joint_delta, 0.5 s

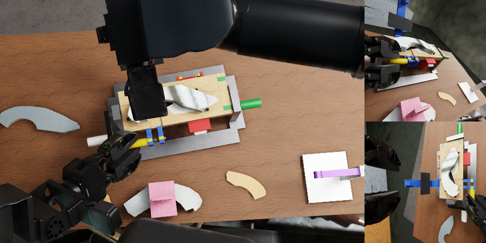R joints -115 -16 101 -93 8 -19 75, 482 61 524, 37 4 -93, -13 99 0, 49. L joints 75 101 28 -150 9 24 16, 306 93 346, 56 -64 -52, -73 -10 -67, 15. Camera 163 0 1266, 20 -1 -98, -6 -100 0

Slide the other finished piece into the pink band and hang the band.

R500500500500500500500501 L502503500499496502503516
